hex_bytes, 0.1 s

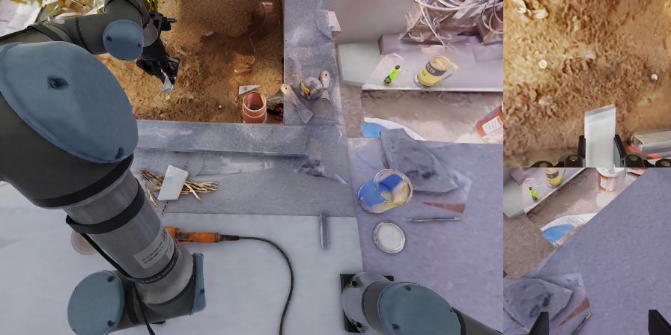R 618 335 126, 34 88 34, 69 2 -73, 88. L -286 654 578, 6 100 1, 99 -5 -12, 27. Camera 767, -1 93 37, 100 1 0

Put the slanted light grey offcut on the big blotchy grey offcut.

8008008008008008000007E39728058037FD860FF7
